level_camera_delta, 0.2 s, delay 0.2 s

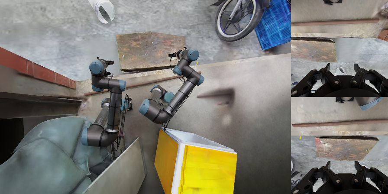R 352 926 503, -10 88 47, -99 -2 -17, 88. L -257 909 396, -8 87 49, -98 1 -18, 87. Camera 1539, 9 99 11, 100 -9 0

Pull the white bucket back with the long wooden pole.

R476526492494515502500 L486526493490514506500
